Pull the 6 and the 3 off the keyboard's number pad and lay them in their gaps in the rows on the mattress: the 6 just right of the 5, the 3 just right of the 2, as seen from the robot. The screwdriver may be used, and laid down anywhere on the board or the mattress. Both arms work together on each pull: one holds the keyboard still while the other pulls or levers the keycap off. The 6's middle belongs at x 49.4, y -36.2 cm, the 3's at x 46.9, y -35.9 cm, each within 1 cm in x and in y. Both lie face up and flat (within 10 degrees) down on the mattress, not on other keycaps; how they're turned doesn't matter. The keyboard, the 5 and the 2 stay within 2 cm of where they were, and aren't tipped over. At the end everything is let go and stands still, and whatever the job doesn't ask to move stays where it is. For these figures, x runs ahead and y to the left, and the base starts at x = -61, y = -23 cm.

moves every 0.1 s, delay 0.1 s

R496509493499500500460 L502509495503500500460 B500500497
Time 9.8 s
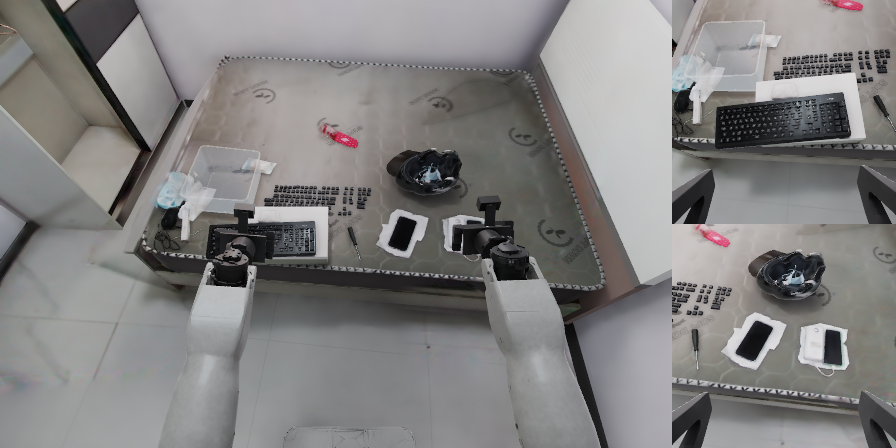C558 R589680359508560580599487500089e579651206 L446684356492563577599514499089e453652204 E500558

R493521485498501501460 L502519490506500499460
R491529478498501501460 L503529484508500499460
R487535474497501502467 L503537479507500499460
R487536473497501502482 L504536479507500499461
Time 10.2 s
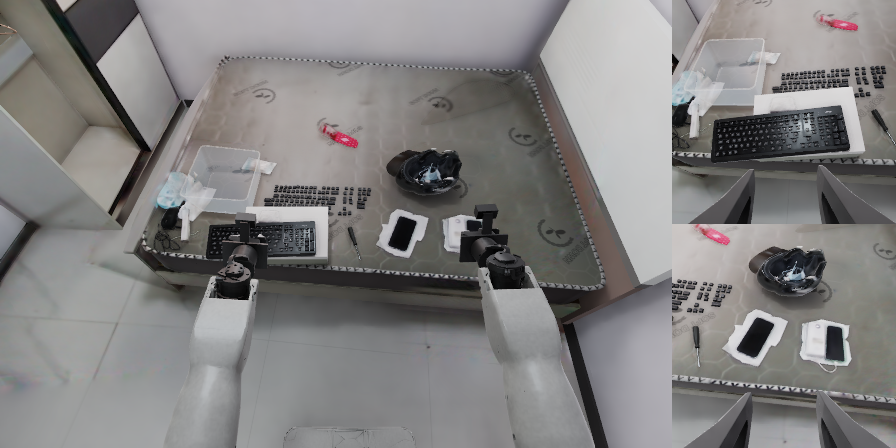C558 R587685354508560580599488499032e578652203 L447688354494554584599513499030e454651200 E500558

R492523483498501501495 L501523487504500499478
R492522483498501501500 L502522487505500499500
R490527480 L503525486508500499500
R488531477498501501500 L505529484509500499500
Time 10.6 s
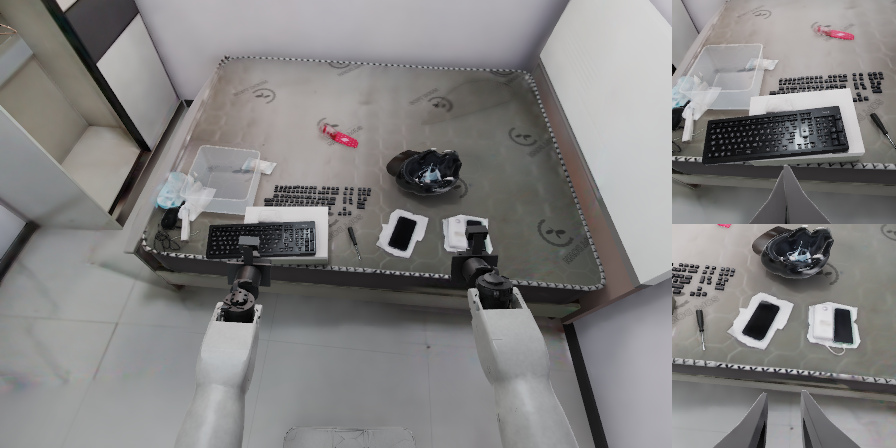C558 R584694347508562578599490498020e574651196 L448697349495545589599512500000e455651194 E500558

R490525481497501501500 L503527484503500499500
R491526481497501501500 L503525485503500499500
R491527480498501501500 L503523487508500499500
R488530477498501502500 L504528485509500499500
